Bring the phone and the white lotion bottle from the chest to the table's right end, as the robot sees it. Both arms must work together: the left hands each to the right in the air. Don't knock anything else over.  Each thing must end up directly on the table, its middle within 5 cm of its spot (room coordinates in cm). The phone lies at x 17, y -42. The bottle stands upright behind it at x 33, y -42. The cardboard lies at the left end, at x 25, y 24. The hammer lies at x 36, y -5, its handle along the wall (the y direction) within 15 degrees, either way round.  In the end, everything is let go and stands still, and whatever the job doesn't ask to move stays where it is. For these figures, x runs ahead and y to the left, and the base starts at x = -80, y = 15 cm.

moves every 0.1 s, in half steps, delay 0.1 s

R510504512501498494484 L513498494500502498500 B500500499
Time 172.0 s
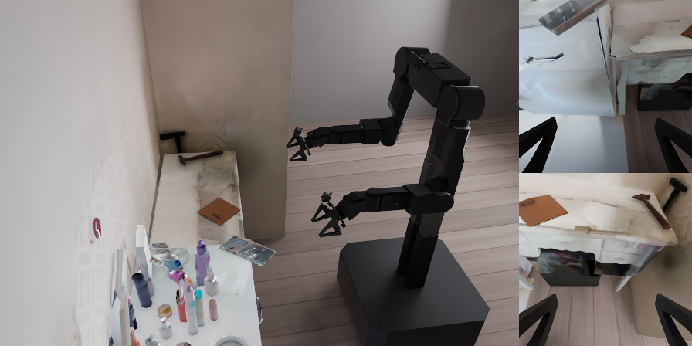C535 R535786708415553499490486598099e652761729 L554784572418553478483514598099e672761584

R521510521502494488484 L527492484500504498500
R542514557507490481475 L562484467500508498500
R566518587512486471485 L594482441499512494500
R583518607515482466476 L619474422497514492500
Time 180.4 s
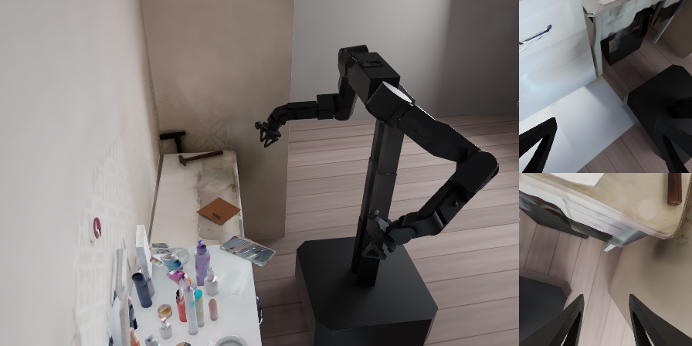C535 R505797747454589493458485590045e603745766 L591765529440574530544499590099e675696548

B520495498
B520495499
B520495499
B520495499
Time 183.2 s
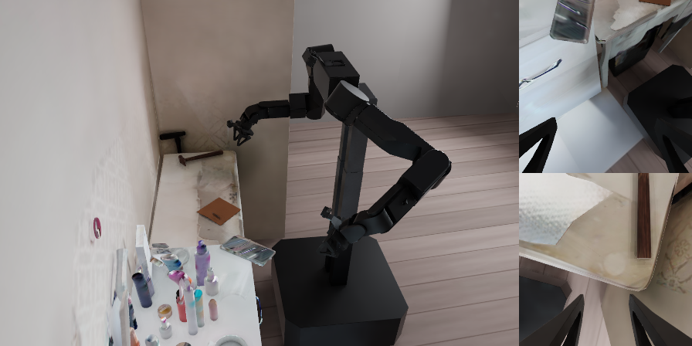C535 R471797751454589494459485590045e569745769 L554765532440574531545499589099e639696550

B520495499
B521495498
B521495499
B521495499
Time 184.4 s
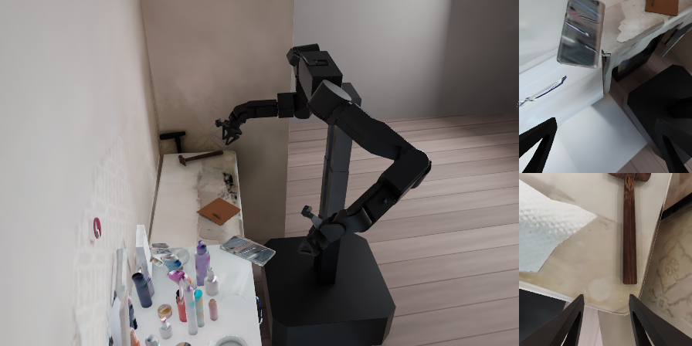C535 R456797752454589494460485590045e555745770 L538765533441574531545499589099e623696551

B521495499
B521495499
B520495499
B520495499
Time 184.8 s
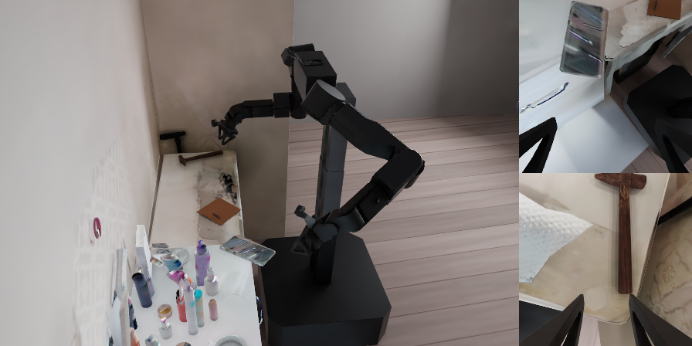C535 R451797753454589494460485590045e550745770 L533765534441574531546499589099e618696551

B520495499
B520495499
B521495498
B521495499
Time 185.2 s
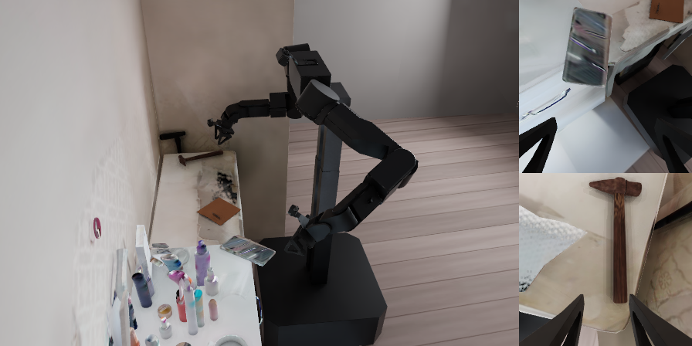C535 R446797754454589494460485590045e545745771 L528765534441574531546499589099e613696551

B521495499
B521495499
B521496499
B520496499
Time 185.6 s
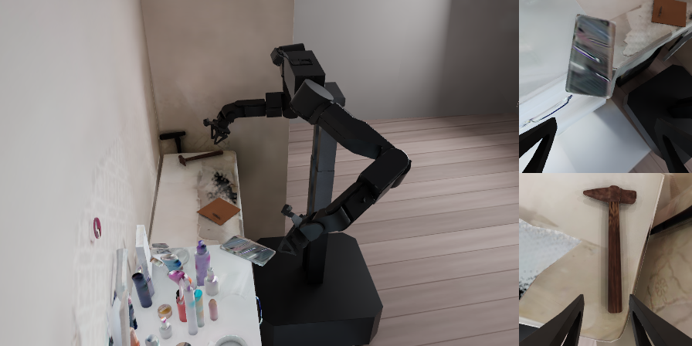C535 R442797754454589494460485591045e540745771 L523765535441574531546499589099e608696552

B520496499
B520495499
B520495499
B521495499
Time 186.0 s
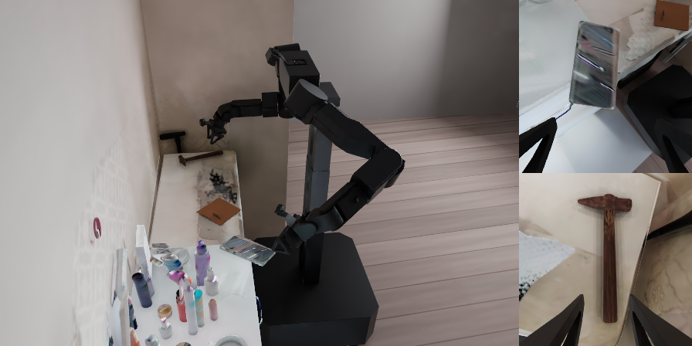C535 R437797755454589494460485591045e535745772 L517765535441574531546499589099e603696552

B521495499
B521495498
B521495499
B521495499
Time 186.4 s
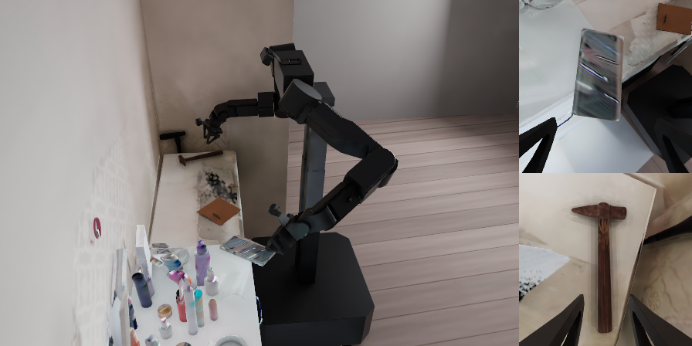C535 R432797755454589494461485591045e530745772 L512765536441574531546499589099e597696552

B520495499
B520495499
B520496499
B520496499
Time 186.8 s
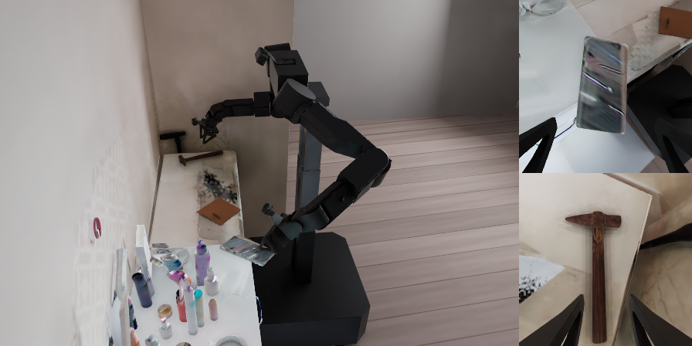C535 R428797756454589495461485591045e526745773 L508765536441574531546499589099e593696553

B521496499
B516496499
B511497499
B506498499
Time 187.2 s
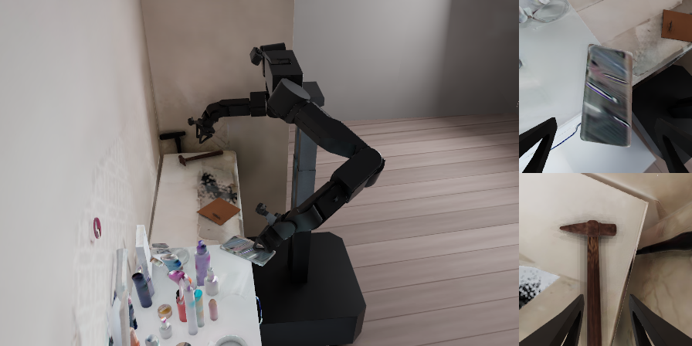C535 R423797757454589495461485591045e522745773 L502765537441574532546499589099e588696553

hold
hold
hold
R496510498
R494518495
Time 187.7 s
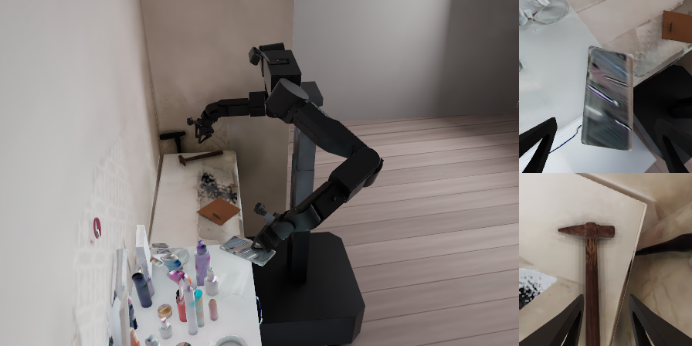C535 R422797757454589494461485591045e520745773 L502765537441574532547499589099e587696553

R491540491500500496500
R485558487501498494500
R484574478499498492500
R486582479501500490500
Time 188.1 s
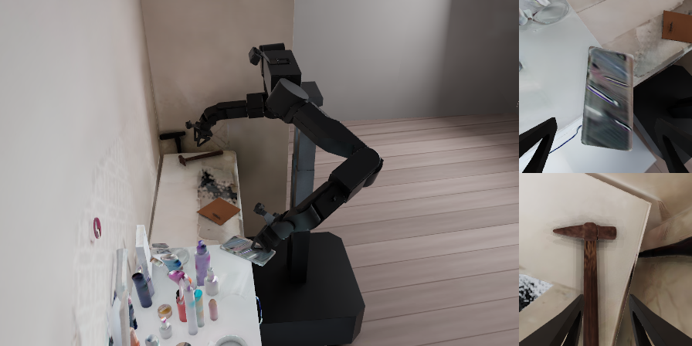C535 R419805756455589495460485590045e517746771 L502765537441574532547499588099e587696553

R490578481501500492500
R490570483499500494500
R495556491
R497546494
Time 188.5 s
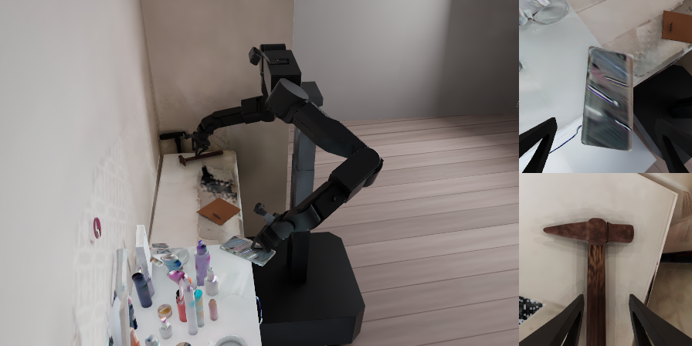C535 R417817754458590495459486590045e511749768 L502765537441574532547499588099e587696553

R499532492
R499524490
R499514492
R497508492
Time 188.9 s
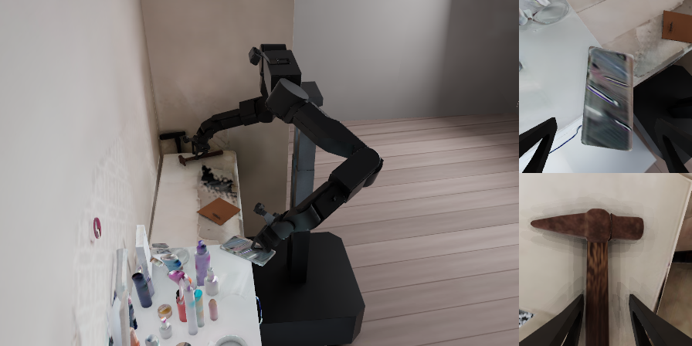C535 R417821754458591495459486590045e509749767 L502765537441574532547499588099e587696553

R497506492
R497506492
R497506492
R497506492
R499504492
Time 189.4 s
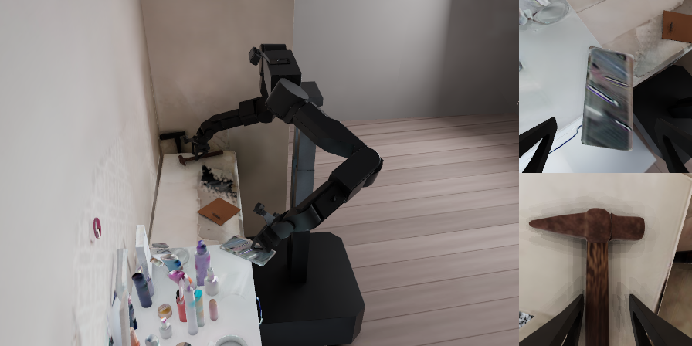C535 R417821753459591495459486590045e509749767 L502765537441574532547499588099e587696553

R500502496
hold
hold
R500502500500500500460
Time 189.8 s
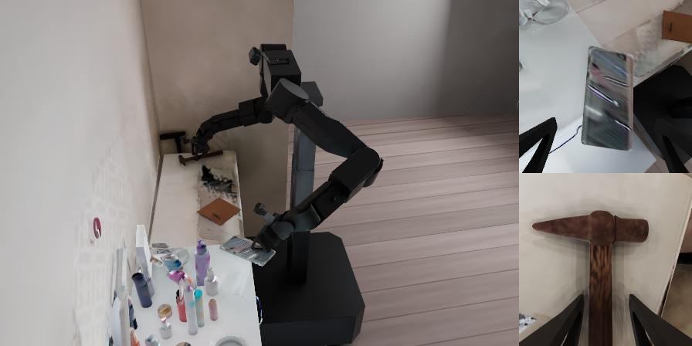C535 R417821753459591495459486590045e509750766 L502765537441574532547499588099e587696553

R500502500500500500460
R500500500500500500470
R500500500500500500479
R500500500500500500479
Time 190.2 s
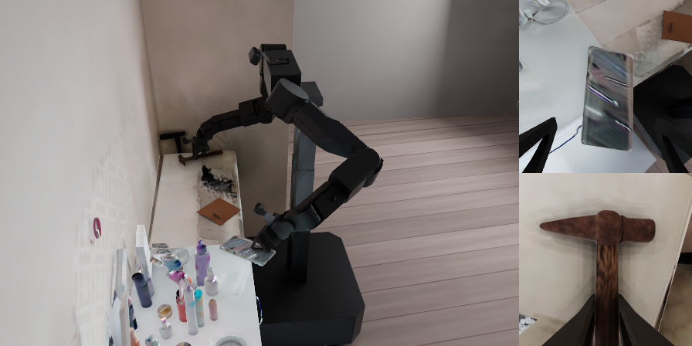C535 R417821752459591495459486590022e509750766 L502765537441574532547499588099e587696553

R500500500500500500479
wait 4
R500492500
R500484500
R499466492
R497450486500496502490
R488440455497486506490
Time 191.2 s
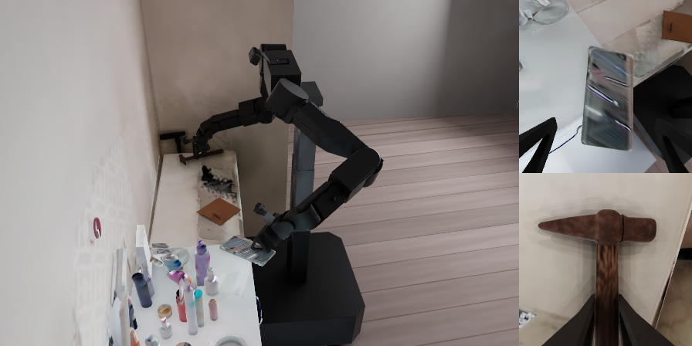C535 R419820753463593497459487590022e509750766 L502765537441574532547499588099e587696553

R480436432497476510490
R473450401497466510490
R468462376497458510490
R459466361495456510490
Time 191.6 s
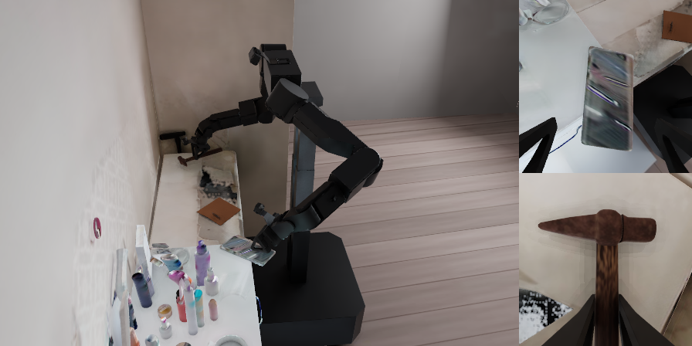C535 R418817739465593489442488581022e506750765 L502765537441574532547499588099e587696553

R459466359495454512490
R463470364497454510490
R470478369497456506490
R470484371498456504490
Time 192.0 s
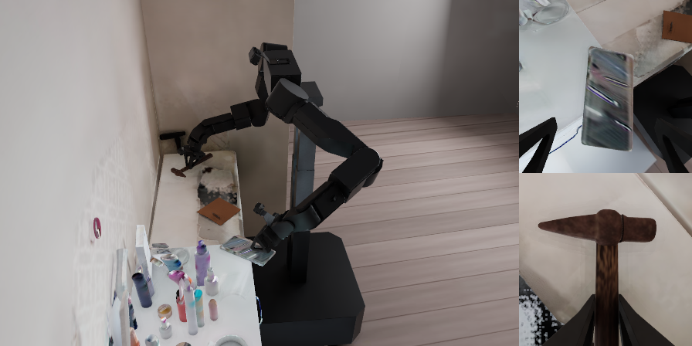C535 R413813712467592477420486559022e494751758 L502765537441574532547499588099e587696553

R476492377498458502490
R477498381498458502490
R479500379498458500490
R479500379500460500490
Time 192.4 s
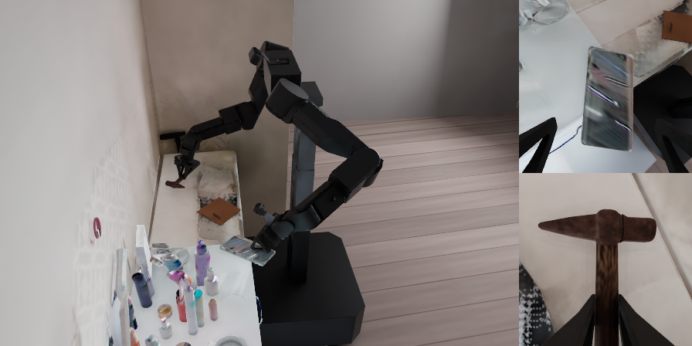C535 R409813688476591467406487532022e479750748 L502765537441574532547499588099e587696553

R477498379500460500490
R481498380500458500490
R479500383500460500490
R481508402500466498490
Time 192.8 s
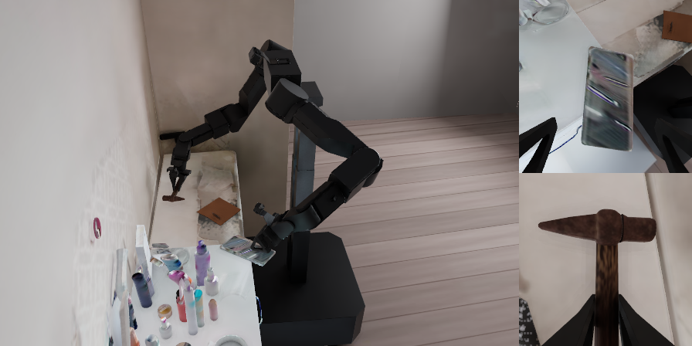C535 R405813663485591460401485503022e463744733 L502765537441574532547499588099e587696553

R485518420502472498490
R492532459504484498490
R500542484504492496490
R502540502
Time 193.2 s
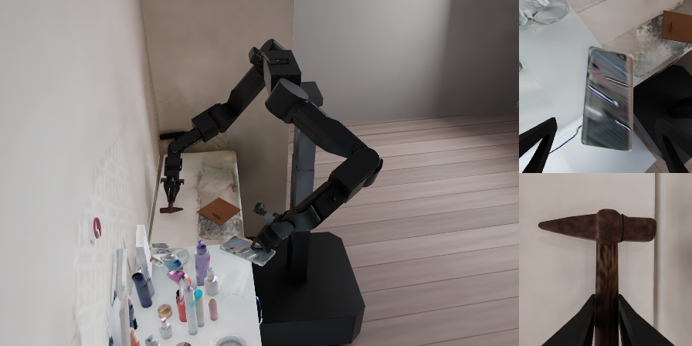C535 R403816651491590458402485489022e453738720 L502765537441574532547499588099e587696553

R499532508
R496512502
R496504498
hold
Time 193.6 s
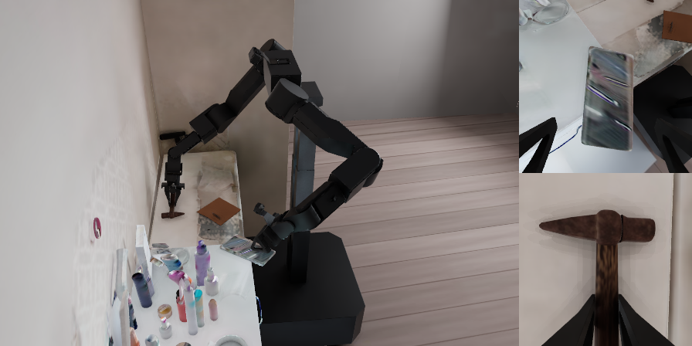C535 R403821652493591459402487488022e451736716 L502765537441574532547499588099e587696553

hold
hold
hold
R500502500500500500521
R500502500500500500521
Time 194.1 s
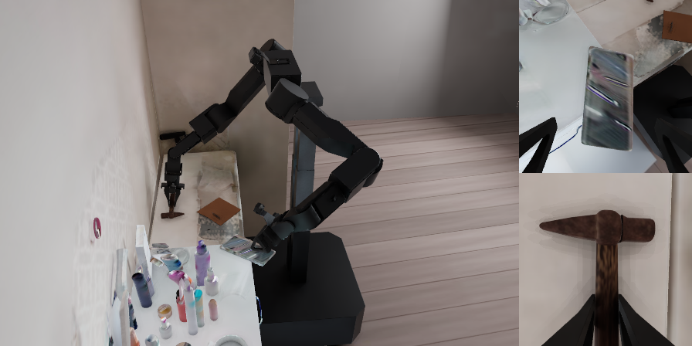C535 R403821651492591459402487489023e451736716 L502765537441574532547499588099e587696553

R500502500500500500519
hold
hold
hold
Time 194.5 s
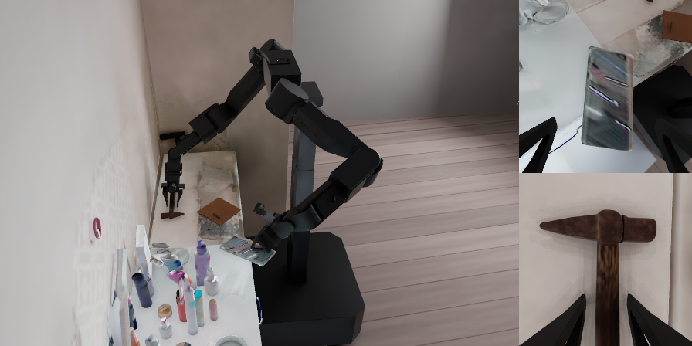C535 R403822651493591459402487488041e451736716 L502765537441574532547499588099e587696553

hold
R500492500
R502486502
R504464500498500500507 L500506502
R506442497494500501507 L500512502502502502500
R520418500486500503517 L498532504505504509500
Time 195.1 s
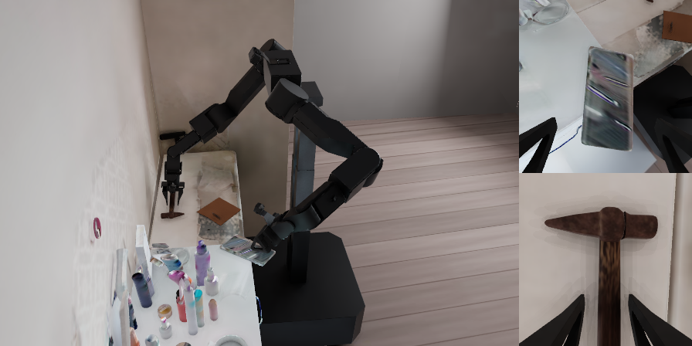C535 R404817653494593463401489488047e453738720 L502765537441574532548500588099e586698553

R538404502478500500514 L495548506507504511500
R555392509470502499522 L493560505509500513500
R565384518466504499515 L501568510511500511500
R574378525464504499521 L499566510511498509500
